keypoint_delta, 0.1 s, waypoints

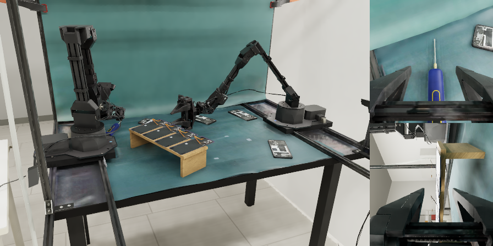R -54 460 1253, -82 2 -57, 2 100 1, 39. L -330 478 1326, 10 47 88, 99 1 -12, 61. Camera 553, 0 36 93, 100 -1 0

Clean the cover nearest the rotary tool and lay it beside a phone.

R500498500501504500500495500 L501500500499500500499501500
